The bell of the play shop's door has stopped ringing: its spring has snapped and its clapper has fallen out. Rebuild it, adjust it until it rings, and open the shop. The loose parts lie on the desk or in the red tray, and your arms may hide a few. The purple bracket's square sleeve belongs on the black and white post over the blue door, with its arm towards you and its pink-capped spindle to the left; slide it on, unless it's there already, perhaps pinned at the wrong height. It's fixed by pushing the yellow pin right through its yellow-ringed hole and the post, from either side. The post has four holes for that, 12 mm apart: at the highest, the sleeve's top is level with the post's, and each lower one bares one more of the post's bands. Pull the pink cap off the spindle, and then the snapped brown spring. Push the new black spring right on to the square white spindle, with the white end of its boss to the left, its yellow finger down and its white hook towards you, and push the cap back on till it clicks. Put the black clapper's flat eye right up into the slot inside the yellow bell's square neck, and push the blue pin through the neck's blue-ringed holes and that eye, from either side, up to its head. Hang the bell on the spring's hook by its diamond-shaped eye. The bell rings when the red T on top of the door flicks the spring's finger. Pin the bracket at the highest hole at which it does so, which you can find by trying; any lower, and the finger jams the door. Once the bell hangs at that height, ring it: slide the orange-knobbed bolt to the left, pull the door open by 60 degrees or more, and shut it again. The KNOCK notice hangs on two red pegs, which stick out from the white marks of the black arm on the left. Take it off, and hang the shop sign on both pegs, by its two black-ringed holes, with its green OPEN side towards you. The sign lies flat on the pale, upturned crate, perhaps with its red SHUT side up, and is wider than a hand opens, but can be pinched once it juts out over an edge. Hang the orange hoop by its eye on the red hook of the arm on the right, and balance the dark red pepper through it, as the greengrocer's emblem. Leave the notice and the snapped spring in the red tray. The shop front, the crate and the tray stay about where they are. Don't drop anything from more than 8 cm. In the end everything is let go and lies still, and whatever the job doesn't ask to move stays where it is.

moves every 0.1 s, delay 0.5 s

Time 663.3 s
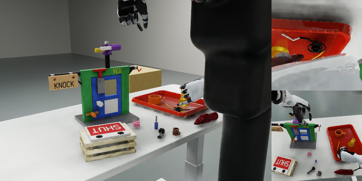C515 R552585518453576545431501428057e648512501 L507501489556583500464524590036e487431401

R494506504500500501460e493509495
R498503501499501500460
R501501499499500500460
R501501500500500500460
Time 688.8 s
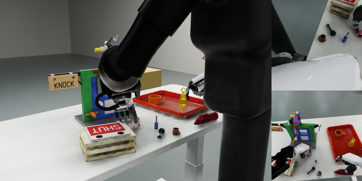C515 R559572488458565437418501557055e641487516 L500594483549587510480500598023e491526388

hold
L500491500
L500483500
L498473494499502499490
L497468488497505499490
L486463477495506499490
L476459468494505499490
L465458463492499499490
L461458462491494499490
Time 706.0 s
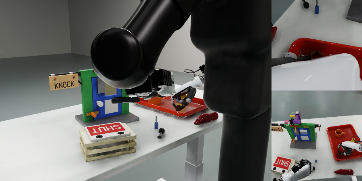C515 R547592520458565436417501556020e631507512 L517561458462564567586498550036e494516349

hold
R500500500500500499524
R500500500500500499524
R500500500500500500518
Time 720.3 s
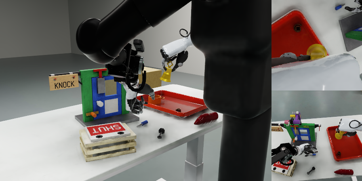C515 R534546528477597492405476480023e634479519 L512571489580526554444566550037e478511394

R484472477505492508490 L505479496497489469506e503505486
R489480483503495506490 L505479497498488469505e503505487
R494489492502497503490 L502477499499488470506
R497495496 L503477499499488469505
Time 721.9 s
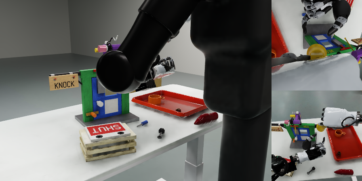C515 R518517504453588497426459446023e630473520 L518532493478453586566557548052e492526376

hold
hold
hold
hold
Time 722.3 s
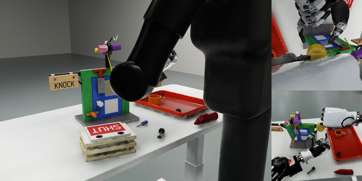C515 R518517504453588497427459446023e630473520 L518528496461462584574542553052e498530377

hold
hold
hold
Le488493502
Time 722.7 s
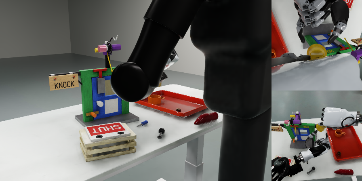C515 R518517504453588497427459446023e630472520 L518528496461462584574542553052e499531377

Le475485506
L495498501e469480509
L496499500e469478511
L497500500e468475514
L496502500e468471517
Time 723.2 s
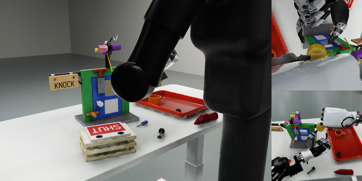C515 R518517504453588497427459446023e630472520 L519528496461463584574541552052e498530378

L494501500e469468520
L493503499e470466522
L492503499e476470520
L492503500
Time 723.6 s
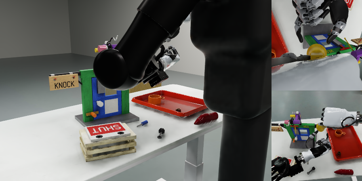C515 R518517504453588497427459446023e630472520 L520528496462462584575541552052e489524381

L494505499
L496506498
L497504498
L499503499
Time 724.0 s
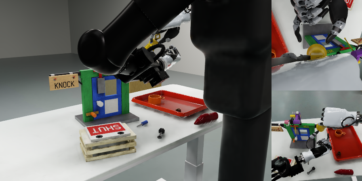C515 R518517504453588497427459446023e630472520 L520527496463462584575541552052e481516386

L500502499
hold
hold
hold
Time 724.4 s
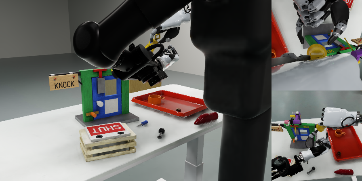C515 R518517504453588497427459446023e630472520 L519528496462462584574542553052e478513389

hold
L497499506500499499500
L494497512500498498500
L494495516500498498500
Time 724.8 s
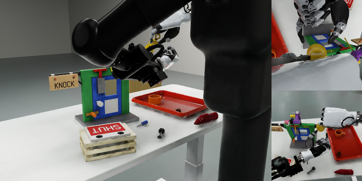C515 R518517504453588497427459446023e630472520 L519528496461462584574542553053e477512389

L495495515
L495494514
L496494513
L498496508501500500460
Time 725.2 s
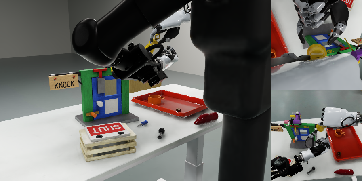C515 R518517504453588497427459446023e630472520 L518528497460463584574541554053e477512390

L500498503501500500460
L502500500500500500467
L502500500500500500467
L502500500500501500467
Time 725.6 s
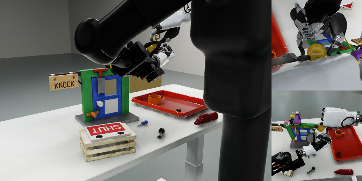C515 R518517504453588497427459446023e630472520 L515526503458464583574540555053e478512393

L502500500
hold
hold
hold
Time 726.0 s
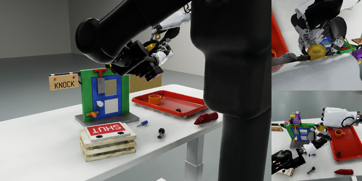C515 R518517504453588498426459446023e630472520 L514525504458463583573540555037e478511394

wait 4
R500499499500500500520
R500499499500500500520
R499499499500500500516
R500501500500500500505
hold
hold
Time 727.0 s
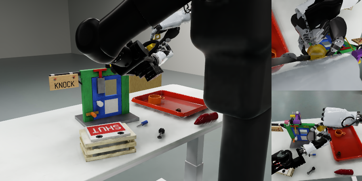C515 R518517504453588498426459446023e630472520 L514525504458463583573540555037e478511394

hold
hold
hold
hold
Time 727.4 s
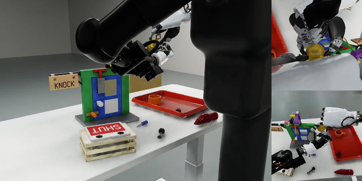C515 R518516504452588497427459446033e630472519 L515525504458463583574540555037e478511395

hold
R505492501
R509483501
R511475507497503501500
R511473512494506501500
R505483522489510501500
R500493528485513501500
R501517537480518498500
R504534542477521495500
R508555532476518492500
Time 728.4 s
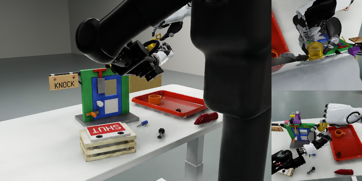C515 R521510505452588495425456450034e634470518 L515525504458463583574540554037e478511395

R509565521477515491500
R510570505478511491500 L500499500501500504490
R510570494479509491500 L501498499502501509490
R508568481479506490500 L500495498504503518490
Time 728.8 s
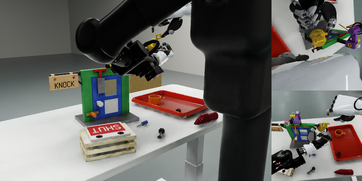C515 R522511518450585484417448479034e636471518 L515525504458463583574540554037e478511395

R506565473480505491500 L500494497506503526490
R503559461483502491500 L499493497508503530490
R500556454486500491500 L499491496508504531490
R497548447487498491500 L498491496508503532490
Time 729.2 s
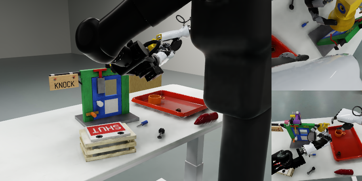C515 R525536525455583466411457513034e633480519 L515525504461461583572543554037e477511395

R496544444488498491500 L500491497509503532490
R495539441488497491500 L501492497509503532490
R495538439488497492500 L501492496509503532490
R495532445490497493500 L501493496510503531490
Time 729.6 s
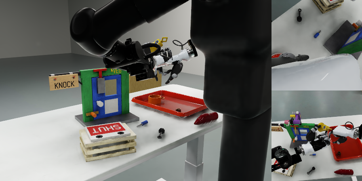C515 R527562514463577448407474527034e627492518 L516524502484443581555562555037e474505396

R496527451492497494500 L501493497510502531490
R497518466495498496500 L501494497511502531490
R498513475496499497500 L502493497512502531490
R499506489 L502494497511502531490
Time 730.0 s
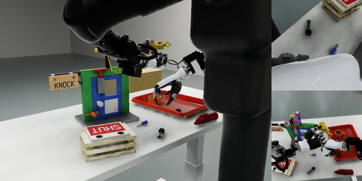C515 R526580492474571434404491528034e618503515 L516522501518434573525575561037e471497397

R500502496 L503494497512502530490
L502494498513501530490
L503495498513501530490
L503494499511502526490
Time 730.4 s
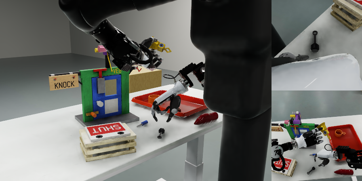C515 R524590475481566427403500525034e611511511 L517520499550440562493569572037e469491397

L501494500510502522490
L500495500507502516490
L500496500505501511490
L500498500502500505490
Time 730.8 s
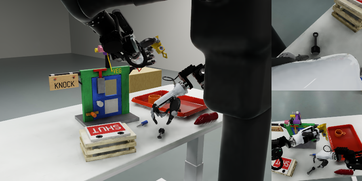C515 R524591473482565426403501525034e610512510 L518518498575459552468546583037e468485398

hold
hold
hold
hold
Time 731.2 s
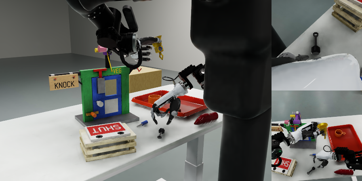C515 R524591473482565426403502525034e610512510 L518516498586477546460526588037e468481400

R499504495
R498508491
R497510487
R497511487
R497510487
R498510488
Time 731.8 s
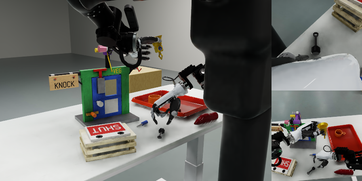C515 R524591473482565426403502525034e610513510 L518516498586479546459524588037e468481400

R499505493500501500463
R500502497500501500463
R500500499500500500484
R500500500500500500484
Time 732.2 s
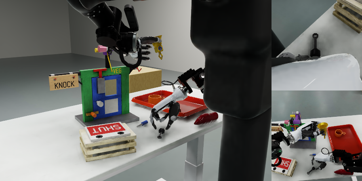C515 R523595469482565426403502525034e608515507 L518516498586479546459524588037e468480400

R500500500500500500484
hold
hold
hold
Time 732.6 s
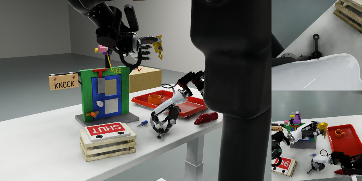C515 R523597467482565426403502526021e607517506 L518516498586479546459524588037e468480400

hold
R500491500
R501482500
R501475512503499501490
R502474523505497501490
R503472542509496501490
R504469554512495501490
R504466561515495501490
R504465560515495501490
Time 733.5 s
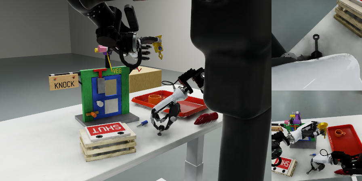C515 R523592466482565426403502525021e609514508 L518516498586478546459524588037e468480400

R502462559515496501490
R501459558515497501490
R499454554516497501490
R498451550517496500490
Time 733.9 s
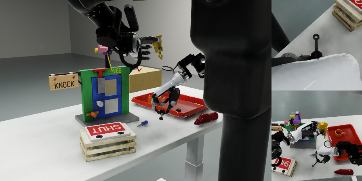C515 R525581482486574434402499519021e612503515 L518516498586478546459524588037e468480400

R494446544518495500490
R492442540518495500490
R489438532520494500490
R487436527521493499490
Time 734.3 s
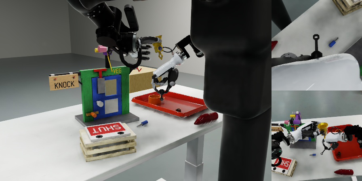C515 R526566505490586450401495512021e616488520 L518516498586478546459524588037e468480400

R485433517523491499490
R484432512524490499490
R483432500525488499490
R484432494525487498490
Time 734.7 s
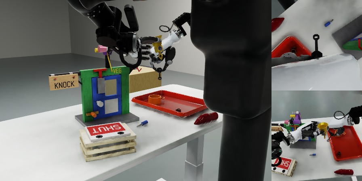C515 R524545521494596473400495503021e617474521 L518516498586478546459524588037e468480400

R485436479525485497490
R485440470525485497490
R488457455519484496490
R490470447514484496490
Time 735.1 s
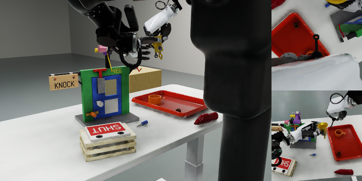C515 R519519528499600505401499489021e614459518 L518516498586478546459524588037e468480400

R496490453509487496490
R500504463506490497490
R504514480503495498490
R504515491
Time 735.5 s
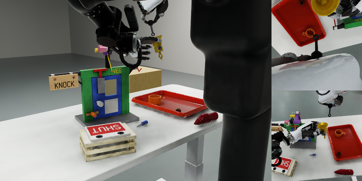C515 R514496519499593538405510471021e609446512 L518516498586478546459524588037e468480400

R503511498
R502504499
hold
hold
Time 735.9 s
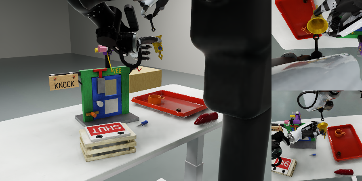C515 R512493502496588548411519458021e604440507 L518516498586478546459524588037e468480400

hold
hold
R503508499499500501490
R505516498499500502490
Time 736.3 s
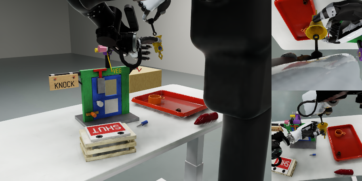C515 R513496501496587548412520457021e604441508 L518516498586478546459524588037e468480400

R507521497
R507520497
R504512498
R502505500
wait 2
R501503500
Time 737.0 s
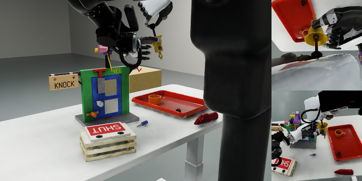C515 R515502500494588548411518457021e605444510 L518516498586478546459524588037e468480400

R501505500
R502505500
R502504500
R502504500
R501504500
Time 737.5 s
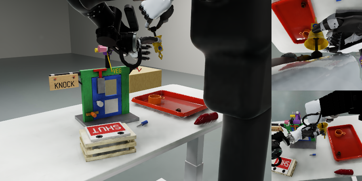C515 R516504499494588548412518457021e605445511 L518516498586478546459524588037e468480400

R501504500e500495497
R501504500e500494497
R501502499
R501504499
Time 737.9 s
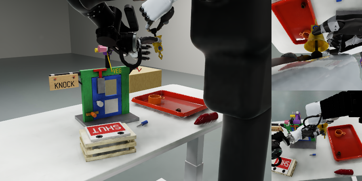C515 R516505499494588548412518457021e605446511 L518516498586478546459524588037e468480400

R501505499
R502507499
R502506498
R502505498
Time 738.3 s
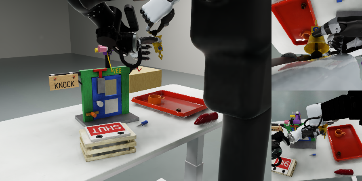C515 R517507499495588547411518457021e605445511 L518516498586479546459524588037e468480400

R501503498
R501503499
R500502499
R500502499
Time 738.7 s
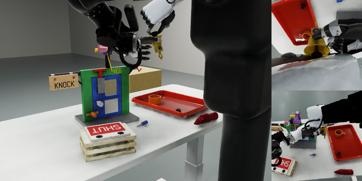C515 R517508499494588548411517457021e605445511 L518516497586479546459524588037e468480400

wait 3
R500500499500500500515
R500500499500500500515
R500500499500500500513
hold
hold
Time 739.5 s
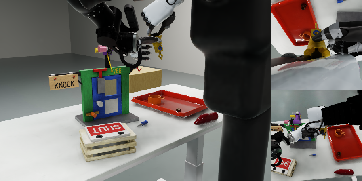C515 R517509499494588548411518457021e605446511 L518516497586479546459524588037e468480400

hold
hold
hold
hold
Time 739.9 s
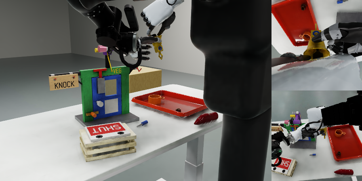C515 R517510499495588548411518457026e604446511 L518516498586478546459524588037e468480400

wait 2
R498491501
R496482502
R492476512498504503500
R490477521495507505500
R488494539488514510500
R486510553483520513500
R490536554480522511500 L501500499504501502490
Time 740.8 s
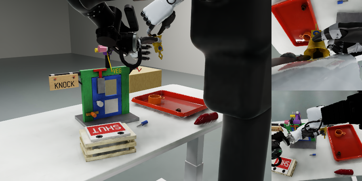C515 R517508499495588547412518457026e605446511 L518516498586478546459524588037e468480400

R490549547479520510500 L503501499507501503490e501515497
R495561537478520509500 L505504498511501506490e502521498
R499565532478520509500 L505507497514501508490
R504569522478520508500 L505505496515499511490
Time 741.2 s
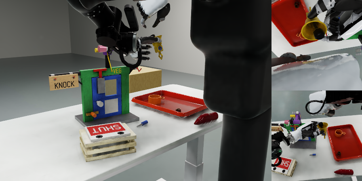C515 R512502509491592538405504468026e607448513 L518516497586478546459524588037e468481400

R507570519478521508500 L506504496515498512490
R509568507477520509500 L505502496514497511490e504523494
R512566499476520510500 L503503496512496511490e504524490
R511561482474519510500 L499507496507495507490
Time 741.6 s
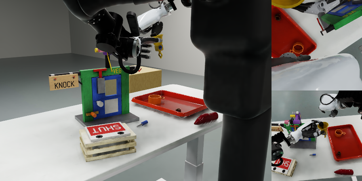C515 R508521528483598512401483498026e609464519 L519515497589479541459507591037e468486399

R511559471474518509500 L499505497504497505490
R505553457476515508500 L501501498502499503490
R502549449477513507500 Le502512491
R499544443480511505500 Le503515488
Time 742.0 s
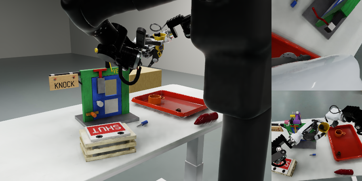C515 R510547534469594487409475533026e611483520 L521514495591486540458479588037e470492399

R500542443482511502500 L499506498
R500536449484510501500 L500504499
R501533456485509500500
R501524470489507500500 Le504513491
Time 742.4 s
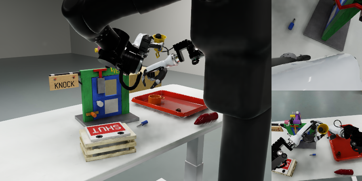C515 R513569522451580466424480562026e614501516 L521514495590490543456470585037e470496397

R501517480492505501500 Le505516489
R501508492496503501500 L500508498
R501504497
L500498501
